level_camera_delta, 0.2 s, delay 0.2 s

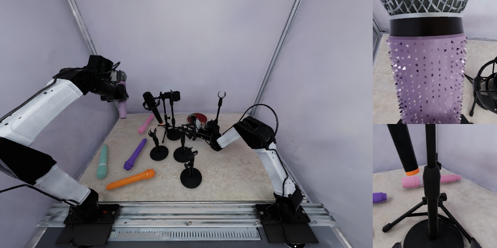R -7 557 612, -87 3 49, 49 -1 87, 57. L -316 306 568, -1 65 76, 100 -7 7, 38. Camera 662, 0 65 76, 100 0 0

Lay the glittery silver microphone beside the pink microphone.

R500506499499500498501 L481581516473497500462
